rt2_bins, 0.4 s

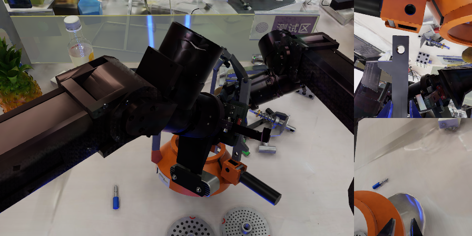R 475 -88 149, 1 85 -53, 86 -28 -43, 14. L 367 -125 243, 38 -65 -66, 63 70 -33, 14. Camera 71 -26 604, 65 -1 -76, -1 -100 0

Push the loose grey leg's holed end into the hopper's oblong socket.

0 130 126 133 128 127 128 255 127 128 128 129 128 128 255
